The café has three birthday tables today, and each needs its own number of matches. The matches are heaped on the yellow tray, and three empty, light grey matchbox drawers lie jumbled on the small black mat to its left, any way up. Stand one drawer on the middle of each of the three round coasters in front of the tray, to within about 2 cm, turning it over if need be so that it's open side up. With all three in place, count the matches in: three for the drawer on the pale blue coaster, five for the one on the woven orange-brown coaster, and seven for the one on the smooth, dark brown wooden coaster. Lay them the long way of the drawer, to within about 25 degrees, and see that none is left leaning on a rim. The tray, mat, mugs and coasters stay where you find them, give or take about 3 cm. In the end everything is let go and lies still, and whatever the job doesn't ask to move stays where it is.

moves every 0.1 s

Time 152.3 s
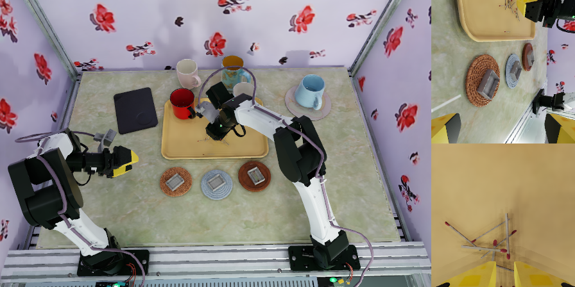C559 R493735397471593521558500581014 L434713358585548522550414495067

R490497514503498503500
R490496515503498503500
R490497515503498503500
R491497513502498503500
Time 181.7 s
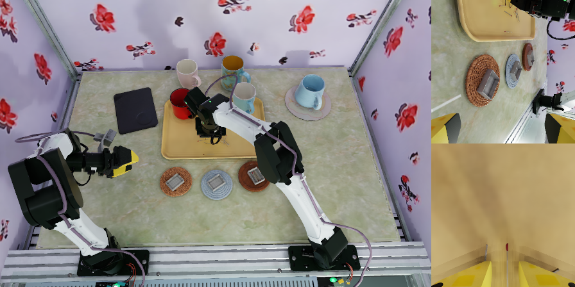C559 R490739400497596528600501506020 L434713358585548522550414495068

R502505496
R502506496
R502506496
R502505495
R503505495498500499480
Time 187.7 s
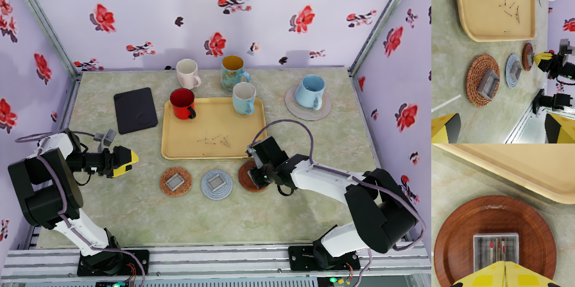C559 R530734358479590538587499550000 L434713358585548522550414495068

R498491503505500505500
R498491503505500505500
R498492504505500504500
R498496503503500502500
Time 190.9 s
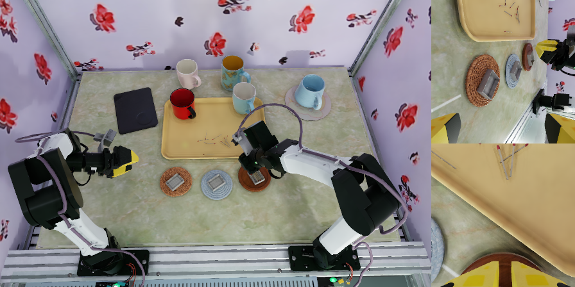C559 R518729369471588537574496567009 L434713358585548522550414495068

R465498520494473490500
R465498519494472490500
R466498518494472490500
R468499516493472489500
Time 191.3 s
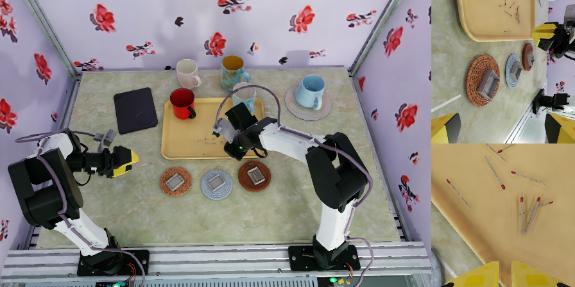C559 R507729379472592527554492584009 L434713358585548522550414495068

R469500515492472489511
R470501513491473489511
R482502503492480491507
R486502498492481491500
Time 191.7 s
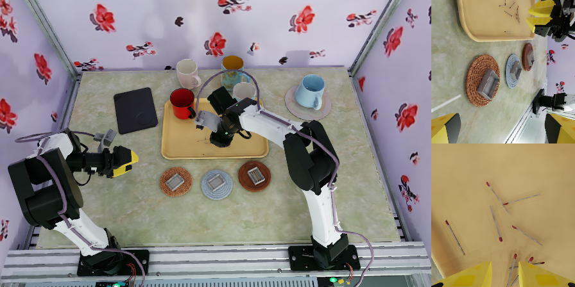C559 R497729387474595519533490594020 L434713358585548522550414495068

R489502496491483491500
R485501502492483492500
R489502498492487494500
R495507492491489493500
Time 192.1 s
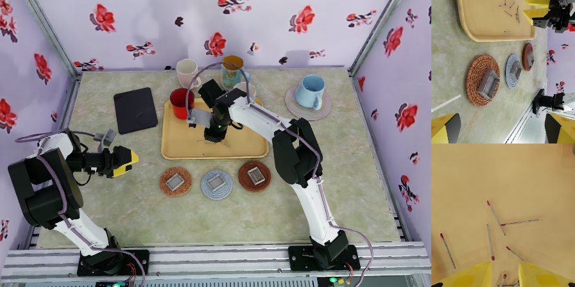C559 R492729391477596515520490597020 L434713358585548522550414495068

R498510489491492494500
R498511490491493494500
R498511490492494495500
R498509491493494496500
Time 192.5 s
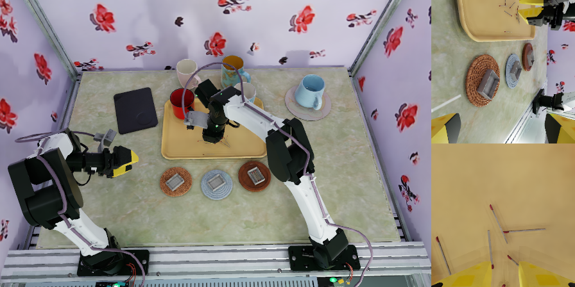C559 R491732392480598510513493599020 L434713358585548522550414495068

R498508491493495496500
R497507493493495496500
R497506493493496497500
R500504490494497497500
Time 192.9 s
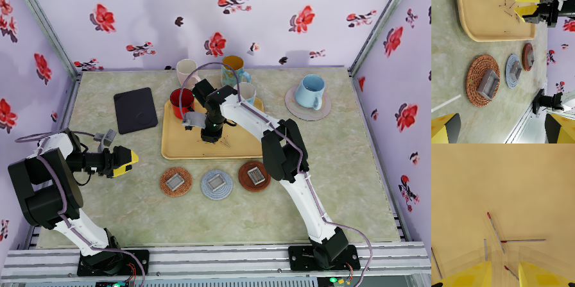C559 R489734393482598507509494599020 L434713358585548522550414495068

R502503488494498497500
R501501488494498498500
R501501490495499498500
R500501491495499499500
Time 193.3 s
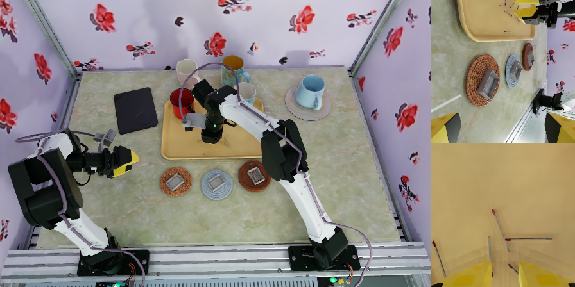C559 R490735392484598505508496600020 L434713358585548522550414495068

R500501492496499499500
R500502493497499499500
R501501495
R500500498
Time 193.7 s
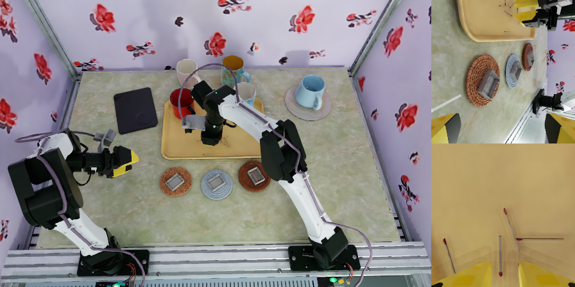C559 R490735390485599502507499600020 L434713358585548522550414495068

hold
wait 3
R502503501499501500500
R504506501
R504510500498501499500
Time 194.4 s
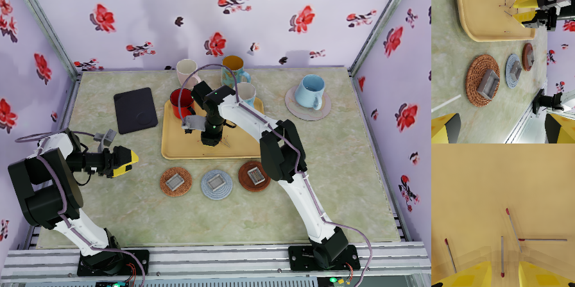C559 R490735390485599501507500600020 L434713358585548522550414495068

R505512500498501498500
R505516499497501498500
R505517499497501497500
R505511499
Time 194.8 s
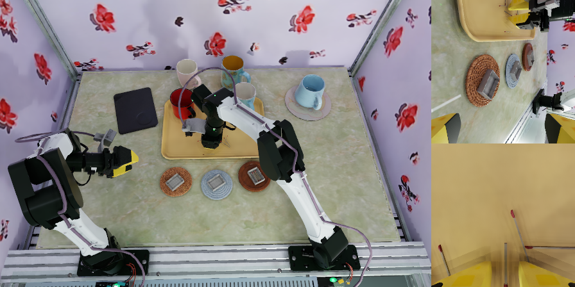C559 R490739389486599499507502600020 L434713358585548522550414495068

R504506501
R504505501
R504505501
R504505501
R504505501
R504505500499501499479
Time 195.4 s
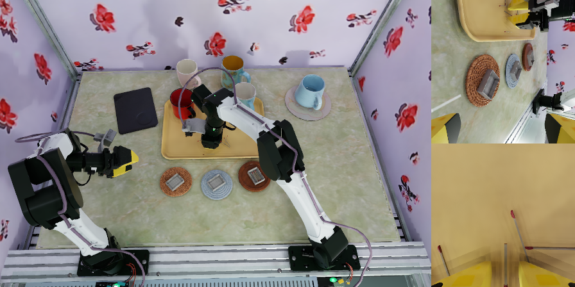C559 R490739389487599499507502600014 L434713358585548522550414495068

R503504500499501499479
R502503499499501499494
R502503499
R501497500500501500500
R501491501502501501500
R499483502503501502500
R499474504505501504500
R499468495504501503500
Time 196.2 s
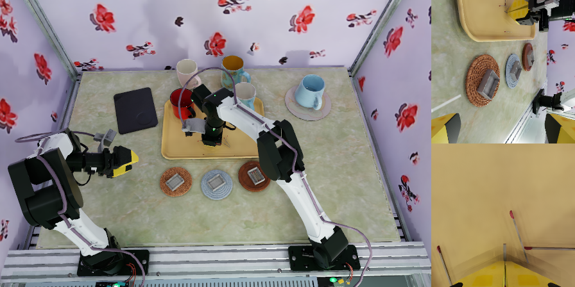C559 R490739389487599499507502600001 L434713358585548522550414495068

R499463486504500503500
R499463488504500503500
R497464494505501504500
R495467499505501505500
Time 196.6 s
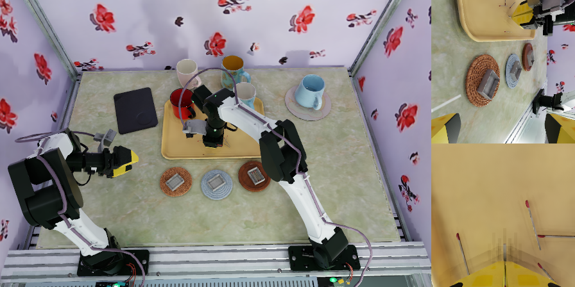C559 R491737386487599498506503600001 L434713358585548522550414495068

R497471500505501504500
R497472500505502504500
R497472500505502504500
R496473501505502504500
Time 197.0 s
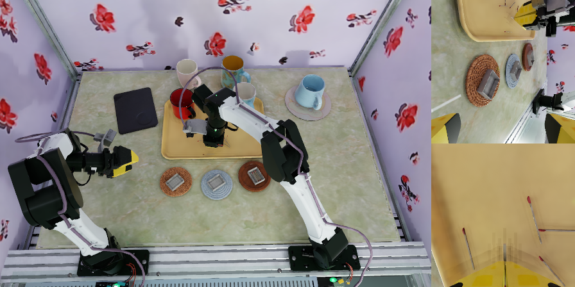C559 R491734386486599499507502600001 L434713358585548522550414495068

R495478502504501504500
R497488502503501502500
R499498501
R500503500
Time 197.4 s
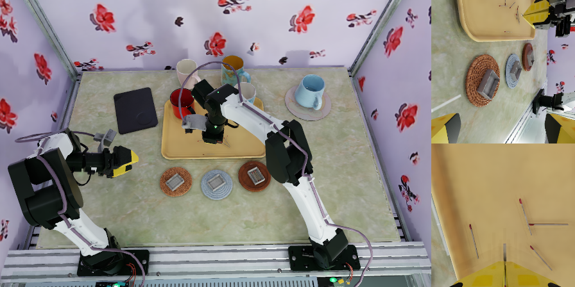C559 R490729386484599502508499600001 L434713358585548522550414495068

R500504500
R500503500
R500503501
R500502501
R500502502
R500502501
R500502501
R500502501
R502502492500494501500
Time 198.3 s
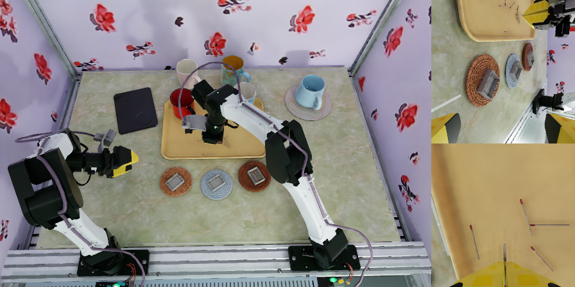C559 R490730386484599502508499600001 L434713358585548522550414495068

R504501482500488502500
R505498469500481504500
R501486464502475509500
R496479463504471513500
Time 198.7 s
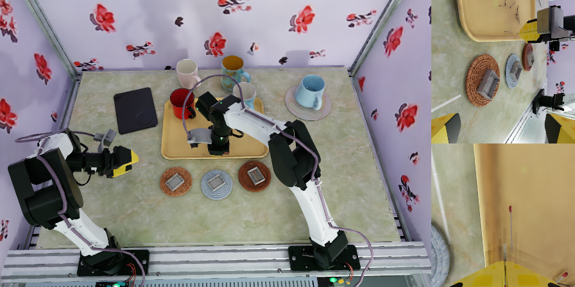C559 R495733375486599496494503600001 L434713358585548522550414495068

R494479463504470514500
R494484463504469514500
R495489461502469513500
R495491473502477510500
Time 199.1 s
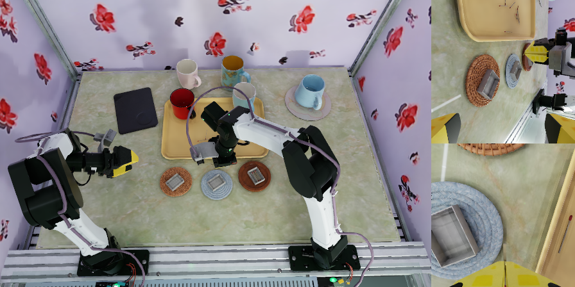C559 R497731364479598493471500596001 L434713358585548522550414495068

R494490476502478510500
R495489477502479510500
R498490473501480509500
R497490480500484508500
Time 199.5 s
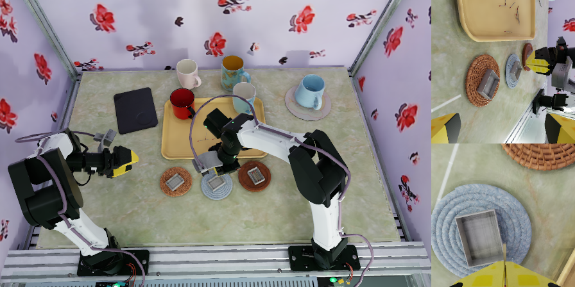C559 R498730356475596490453497588001 L434713358585548522550414495068

R496494484499487506500
R496499488498489505500
R499502486497491503500
R499503486497492503500
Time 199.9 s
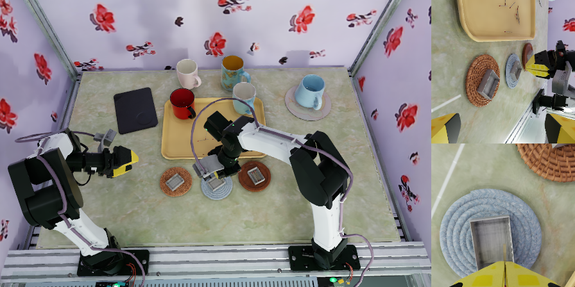C559 R498731353474596487446497584001 L434713358585548522550414495068

R499503487497492503500
R499503487497493503500
R499502488497493503500
R499502488496493503500
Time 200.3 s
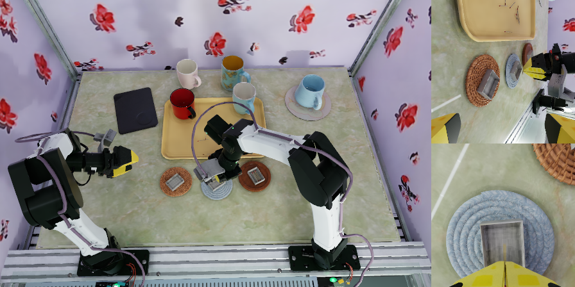C559 R499732351475596485443498582001 L434713358585548522550414495068

R498500490497494503500
R498499492497495503500
R498499492497496502500
R498499493497496502500
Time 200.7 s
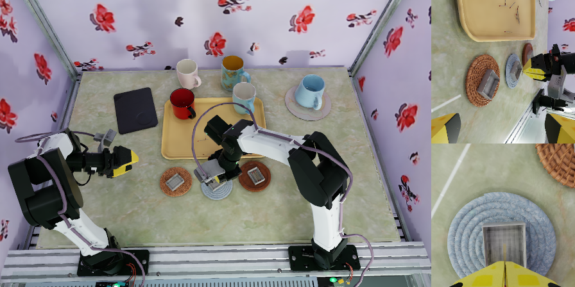C559 R498733351475596485442497581001 L434713358585548522550414495068

R498499493497497502500
R498499493497497502500
R499499494498497502500
R500500495498498501500
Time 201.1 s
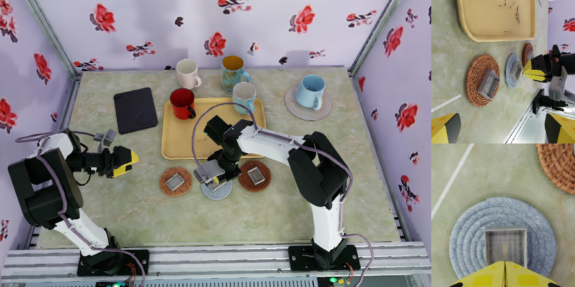C559 R498732350473595483440497580001 L434713358585548522550414495068

R501500496
R501500498
R501500498
R502500499
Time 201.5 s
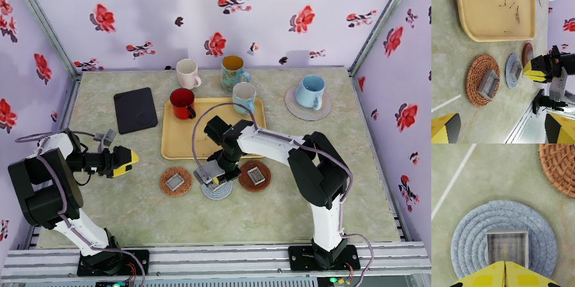C559 R498732350473595482439497580001 L434713358585548522550414495068

R502500499
R502500499
R502500499
R502500499
R502500499
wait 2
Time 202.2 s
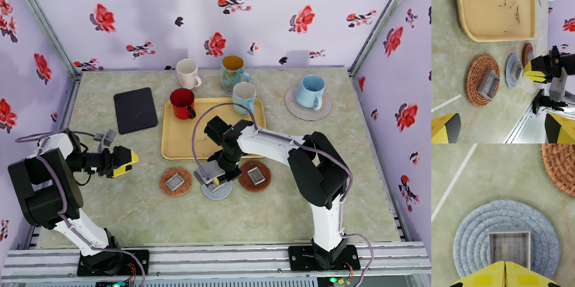C559 R498732349473595482439498580001 L434713358585548522550414495068

hold
hold
R500504500500500499500 L509502505502503503500
R500508500499499499500 L518504510504506506500
R502511502 L528506517507510512495
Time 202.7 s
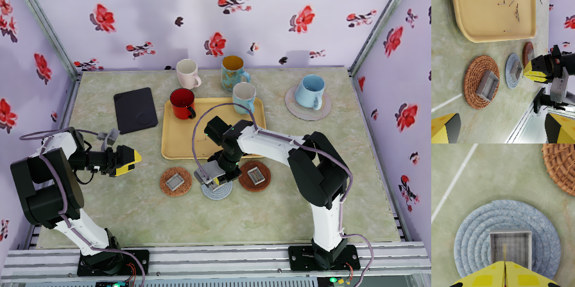C559 R498732349473595482439498579001 L437714359585550519552415493067

R504514503498499498500 L533508523510512516495
R504514503498499498500 L521505521510507514500
R503513502 L518504527512506515495
R502512502 L520504531513507517495
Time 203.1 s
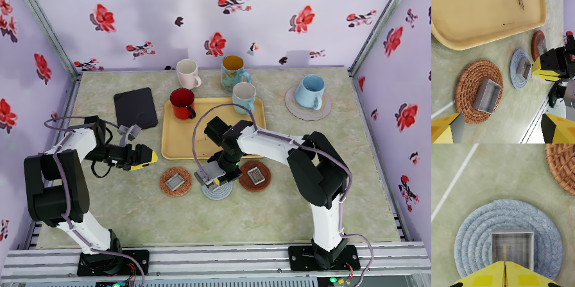C559 R498733349474595481438498579001 L447717362580559510560422481061

R502512502 L516502529512505514500
R502512502 L522503530513507515495
R502512502 L522507532513507516495
R502509502 L516506530511505514500
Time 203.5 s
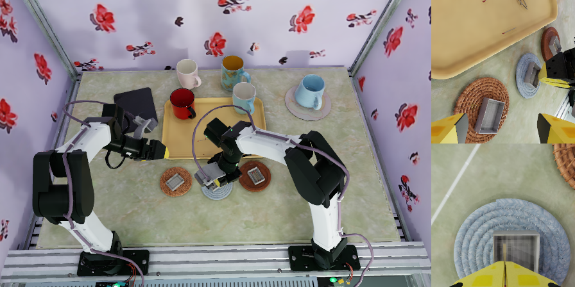C559 R499735349476595480438501578001 L456718368573568508566433467055

R501504503500501499514 L522508531511507515500
R499500504501501500509 L523511532511507516500
R499499503501500500506 L517509530510505514500
R497489504503500503500 L522509530512507514495
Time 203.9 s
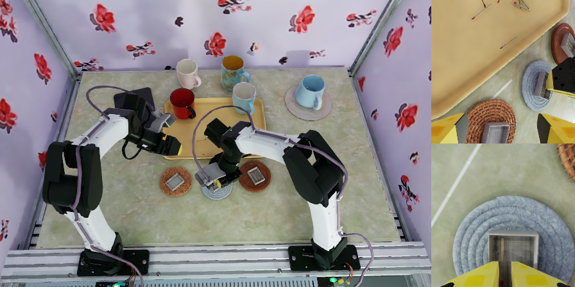C559 R499736349476595479438502578009 L465720373565576505569444455054

R495480506505500505500 L524510532512508516495
R495480506505500505500 L519509530511506513494
R509474508505503505500 L522509529511507513494
R522468510506506505500 L520510528511507514494
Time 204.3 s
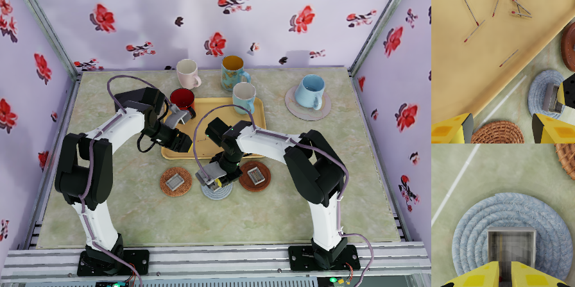C559 R501735350475595480439500580009 L472722379556582506571455445046

R526466510506507505500 L520508529512507514500
R532470507504507504500 L520509525511508514495
R536477503502507502500 L519509522510508514500
R543481500500508500500 L519510525510508514500
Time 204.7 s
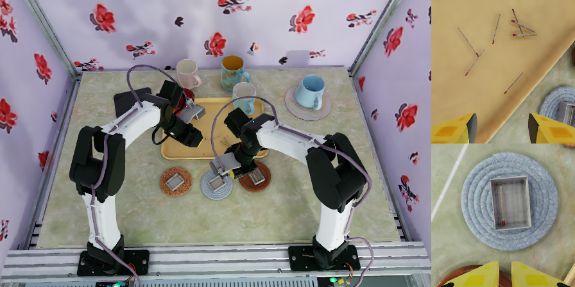C559 R511728354471595486448496585009 L480723385548587508569468436041

R533483498500506500500 L513509520508506512500
R532481499500505501500 L513510519508506512495
R534481499500505501500 L514510519508507513495
R542481498499507500500 L519510522509508514494
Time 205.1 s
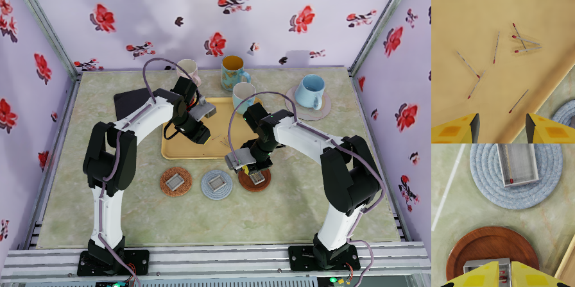C559 R523726357470595488456497590009 L486724389540591510567478429036

R534482497500506500500 L515509518508507512494
R532482495500505500500 L514510517508507513494
R534483495499505500500 L514510519508507514494
R541483496499506500500 L518511522509508515494
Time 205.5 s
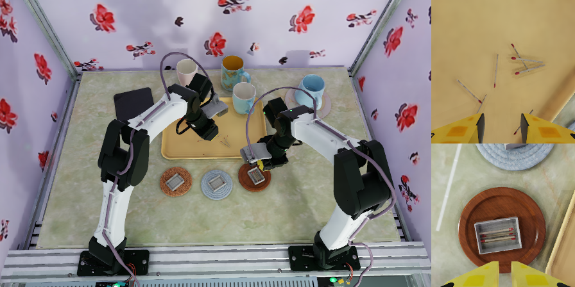C559 R532723358470595489462498593009 L492725393533594512563487424029

R534484496499505500500 L514511517508507512494
R532484494499505500500 L509517512505506512495
R533483494499505500500 L505522511503505512500
R537481495500506500500 L506526514503505512500
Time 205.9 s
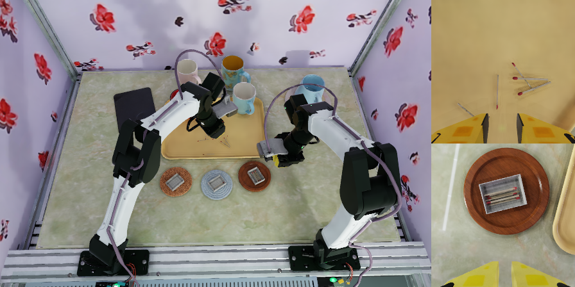C559 R546720360470595490472501596009 L497729397526596514558497419023

R532482496500505500500 L505524510503504511500
R526481496501503500500 L502517506502503509500
R521482497501502500500 L500509505503502506500
R519481500502502500500 L499504507504501504500
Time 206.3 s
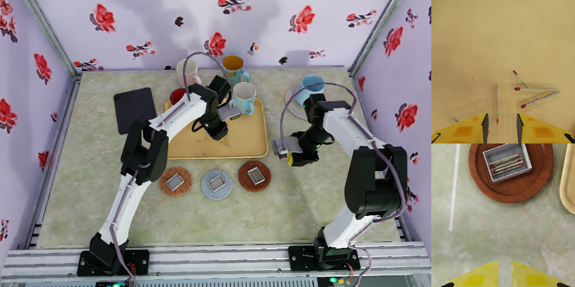C559 R556719360469595490479504598009 L499733397521597513555499417023

R517480501503502500500 L499505508504500504500
R513482500503501499500 L499505507504500503500
R511483499502501499500 L500505507503500503500
R510484499 L501504506503500502500
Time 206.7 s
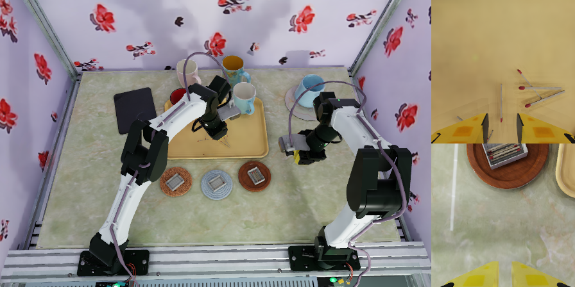C559 R560718361469595491482503598009 L498733398519597514556501417023

R510484500502501499500 L501504505
R510485500 L501503502
R509486499502501499500 L501502502
R507487499 L501501502
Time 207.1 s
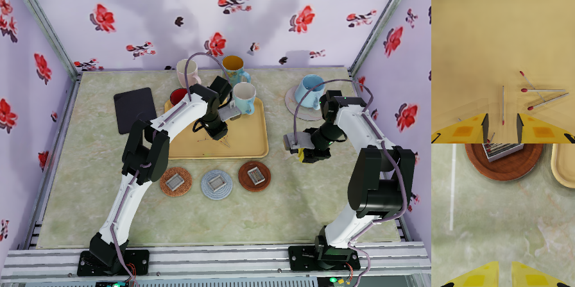C559 R563716362468595492483503599009 L498734398518597515555503417023

R504489498 L502501502
R502489498 L502500502
R502489499 L502499502
R501489499 L502498502
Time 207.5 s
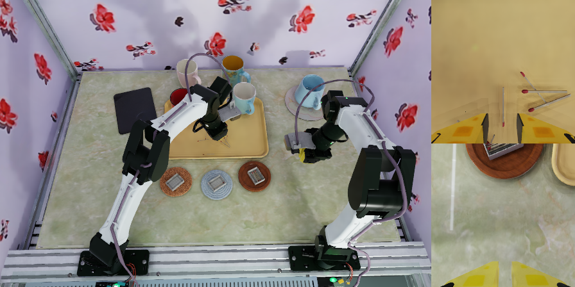C559 R563716362468595492483503599009 L498734398517597515555503417023

R501489499 L501498501
R501490499
R501492498
R501494499
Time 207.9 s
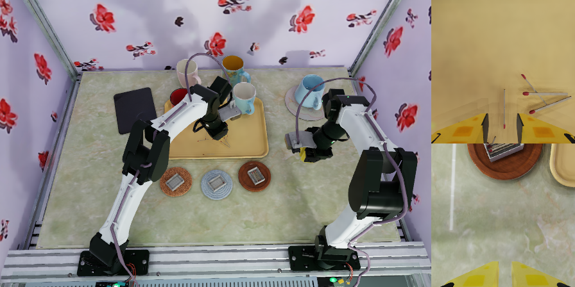C559 R563714361468595492483502599009 L498734399518597515555503417023

R501497500
hold
hold
hold
